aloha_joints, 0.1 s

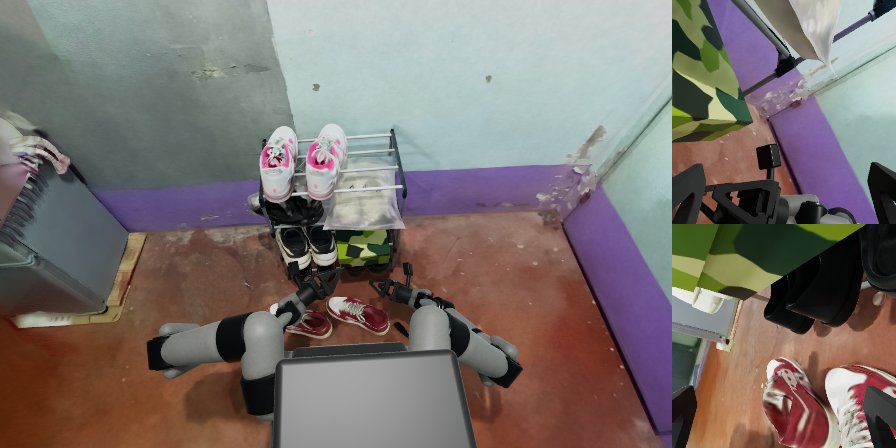R joints 6 54 -28 -97 81 17 -34, 391 -136 220, 54 79 -28, 21 -45 -87, 89. L joints -28 63 -82 -119 95 -29 -23, 364 18 400, 64 -77 -2, -39 -35 85, 88. Camera -129 15 1448, 54 -1 -84, -6 -100 -2
[-0.491, 1.103, -1.427, -2.074, 1.658, -0.514, -0.405, 0.98, 0.098, 0.949, -0.496, -1.697, 1.415, 0.289, -0.585, 0.98]

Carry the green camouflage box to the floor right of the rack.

[-0.324, 1.022, -1.389, -2.041, 1.696, -0.621, -0.408, 1.00, 0.152, 0.958, -0.453, -1.693, 1.552, 0.265, -0.622, 1.00]
